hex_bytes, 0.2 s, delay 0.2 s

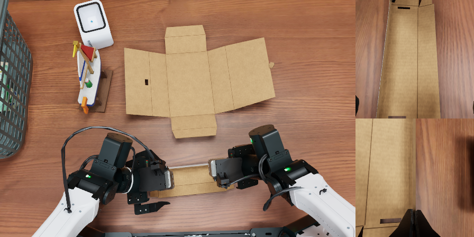R 116 863 169, -57 79 22, -10 -33 94, 3. L -41 836 116, 70 71 8, 11 0 -99, 97. Camera 901, 0 95 32, 100 0 0

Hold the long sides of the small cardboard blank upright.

7FF7FA7FA800800800FFF800800800800800800000
